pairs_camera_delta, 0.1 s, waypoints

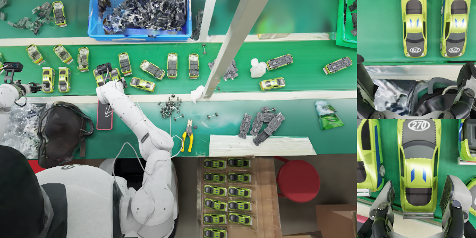R -332 -190 1121, -16 -32 93, 94 -33 5, 70. L -715 -170 1027, -1 -36 93, 100 -2 1, 119. Camera 1092, 0 -15 -99

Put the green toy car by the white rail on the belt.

R: position x=+1 y=-2 z=-24 rotation rx=+0.1 ry=+0.0 rz=-0.2 grip=+1 | L: position x=+0 y=+0 z=+0 rotation rx=-0.4 ry=+0.1 rz=+0.0 grip=+1
